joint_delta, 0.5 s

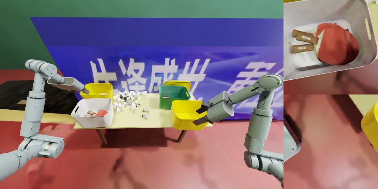R joints 159 -65 -89 -102 57 134 -28, 511 -331 409, 22 34 -91, 83 -55 -1, 88. L joints -150 -81 102 -104 -15 112 -11, 711 429 434, 51 -6 -86, -12 -99 0, 88. Base. Head 0 40. Camera 167 -2 868, 76 -1 -64, 0 -100 1

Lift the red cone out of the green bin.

R500500500500500500500499 B523491508 E500500
